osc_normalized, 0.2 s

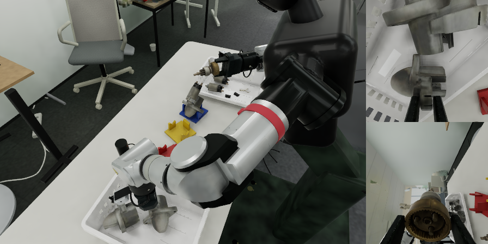R 302 -168 320, 68 73 0, -1 0 -100, 62. L 304 430 134, -7 0 -100, 67 -74 -5, 17. Camera 41 691 913, 31 -61 -73, -89 -45 0

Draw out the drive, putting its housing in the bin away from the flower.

[0.000, 0.000, 0.000, 0.000, 0.000, 0.000, 0.53, 0.001, -0.005, 0.005, 0.001, 0.004, -0.003, 0.99]
